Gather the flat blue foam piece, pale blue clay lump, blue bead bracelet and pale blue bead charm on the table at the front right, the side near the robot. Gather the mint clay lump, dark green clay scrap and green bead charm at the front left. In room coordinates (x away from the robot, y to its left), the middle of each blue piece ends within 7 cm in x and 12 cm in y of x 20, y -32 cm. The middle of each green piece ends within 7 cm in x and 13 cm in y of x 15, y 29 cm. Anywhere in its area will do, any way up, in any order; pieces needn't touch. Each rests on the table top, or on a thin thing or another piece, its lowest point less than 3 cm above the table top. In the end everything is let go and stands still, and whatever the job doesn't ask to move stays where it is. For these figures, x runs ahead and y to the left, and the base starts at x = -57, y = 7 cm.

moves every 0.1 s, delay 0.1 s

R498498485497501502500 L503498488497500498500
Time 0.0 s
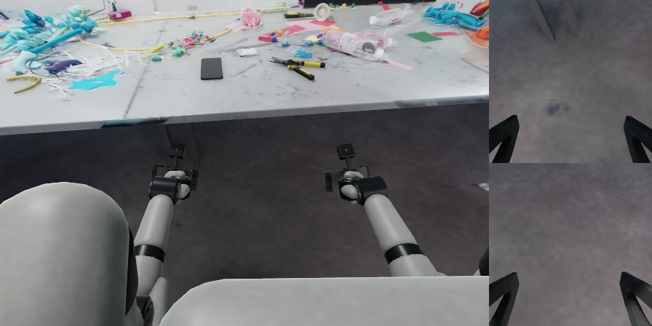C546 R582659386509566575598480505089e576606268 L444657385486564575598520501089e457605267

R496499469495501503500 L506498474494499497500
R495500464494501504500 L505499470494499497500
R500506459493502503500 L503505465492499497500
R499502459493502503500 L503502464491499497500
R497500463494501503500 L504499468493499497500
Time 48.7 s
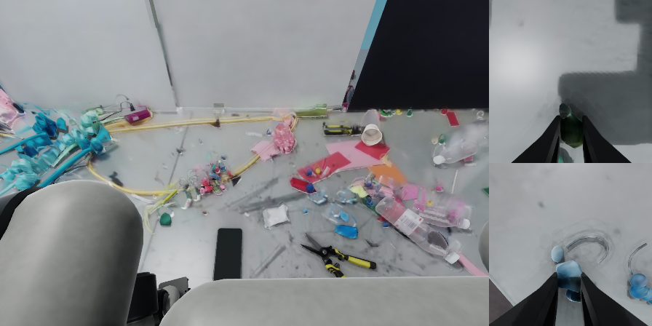C546 R634664268479597513556501583019e623534254 L467664283515599502519499402018e411553251

R502499504 L502497509
R501499504 L502498504
R501499504 L502498503
R500499502 L502498503
R501499502 L501499502
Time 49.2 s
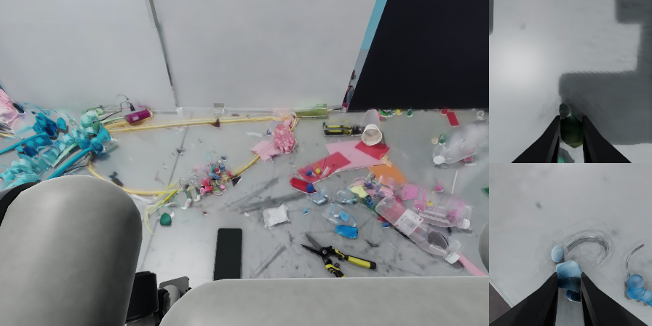C546 R634664269479597514556500583019e623534254 L467664284515599503519500402018e411553251

hold
hold
hold
hold
R500499500500500500524 L501499500500501499528
R500499500500500500524 L500499500500501500528
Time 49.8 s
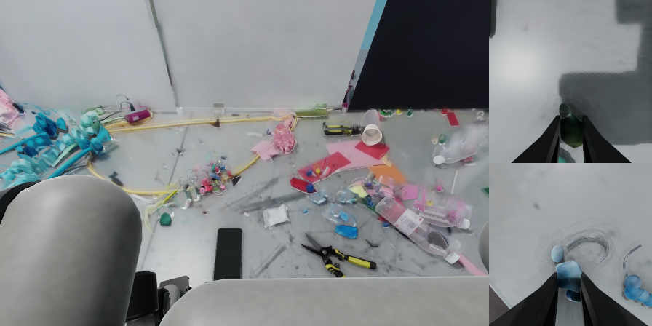C546 R634664269479597514556500583022e623533254 L467663285516599503519500402022e411552252

R496477505500500500517 L498482501500502500519
R493456510500501500500 L497465503500503501500
R490461522 L493467512500504501500
R490480531 L486482518499503501500e500475508
R480492532500502500500 L485489520499503501500e501480509
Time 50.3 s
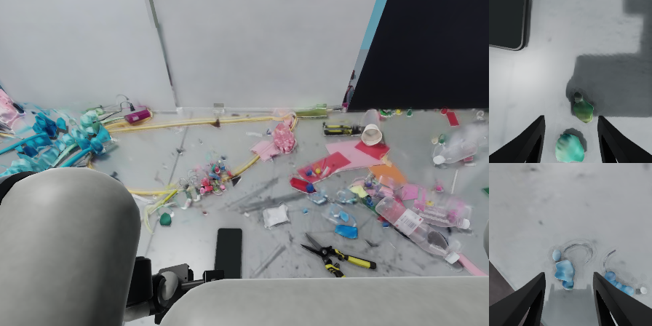C546 R632652275481597515556498583041e622523255 L467654288517598504515501401044e410545253

R479496520 L491491517
R484498520 L497494520
R483500525 L495499519499502499500
R474499533 L491501523499503499500
R479499522 L493499519
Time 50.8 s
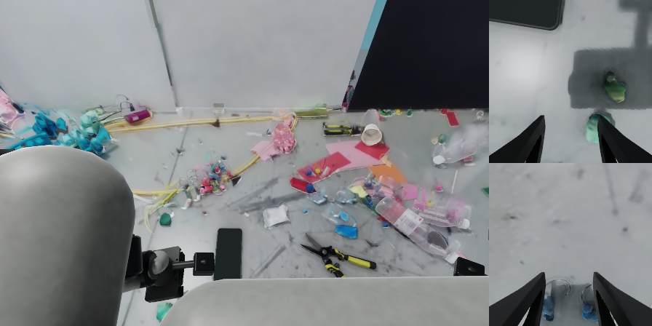C546 R624652287481597516557498582041e622522256 L461652298516599502512500401044e411540255

R482500519499501502500 L494499517500503500500
R480500524 L493500519499503500500
R473499533500502502500 L490500526500503500500
R479499522 L494498520e503498508
R481500519 L495500517500503500500e503499508
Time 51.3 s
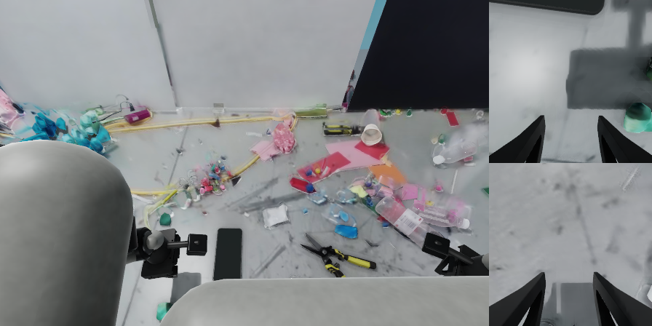C546 R615652301481597517559497581041e623525256 L456652308516599502509500400044e411541258

R479500523 L493500520500504500500
R473499531 L491499528500503500500
R477499521 L494498519
R480500519498501502500 L495500517500503500500
R478500523 L492501519500504499500
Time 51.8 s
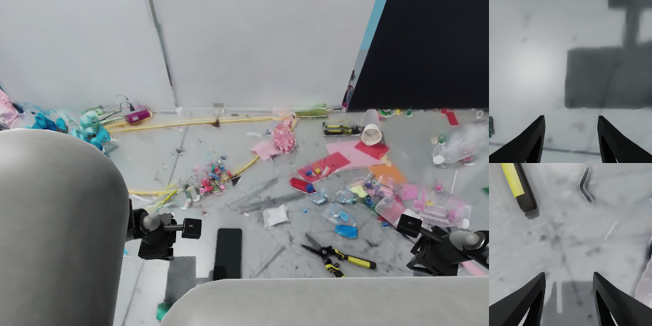C546 R607653312481597517559498580041e623533256 L453652318516599501506500400044e412543262

R474498533 L488501525500504500500
R477499521 L492499518
R479499519500501502500 L496500516
R479500523 L493501520500503500500
R475498533 L489500526500504501500
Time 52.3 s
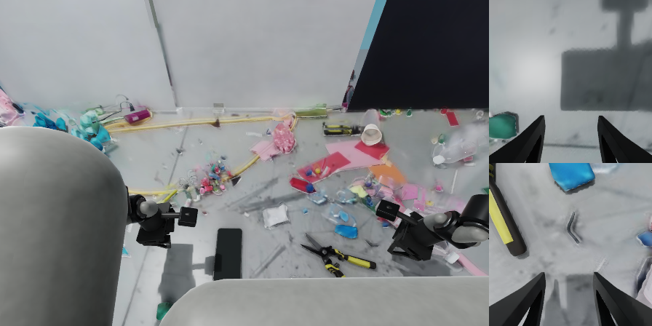C546 R598653323481597516561499579041e623542258 L448653327517599500502500400044e413546264

R480498523 L493499517500503500500
R483499520 L495500516500503500500
R482500523498501500500 L492501519500503500500
R478499531 L490501525500503501500
R478497524 L495499518
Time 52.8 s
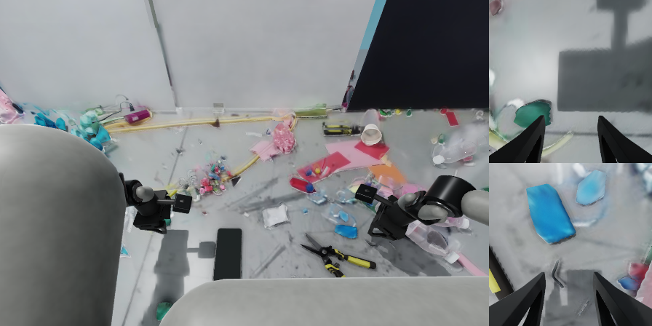C546 R589653336482597516561498579041e620554262 L443653338517599500498501400044e415549268

R485498518 L497500513499503500500
R488499514 L496501511499503500500
R490499514499501500500 L494500513
R486500510 L497499510500502500500
R489500507 L498500507
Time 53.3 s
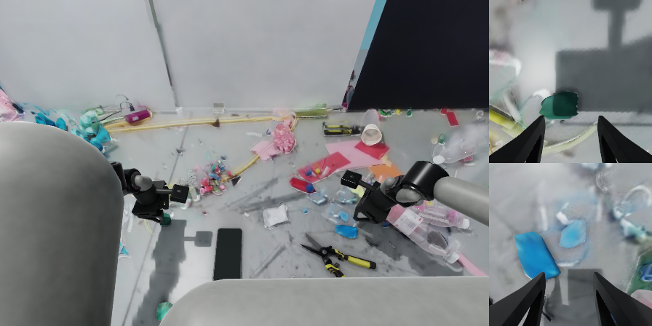C546 R583653346481596518562497578041e615562267 L441653345517599500496501400044e417553272

R493501504 L497500505
R493500504 L497500505
R493500503 L498499505500502501500
R493500503 L498499505
R494500503 L498500505
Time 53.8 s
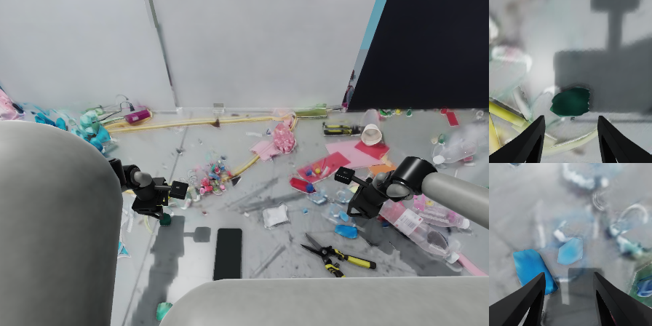C546 R580653350481596518562497578041e613564270 L439653348517599500495501400044e419554273

R496500501 L498500503
R497500498
R499500497
R499500497
R499500496
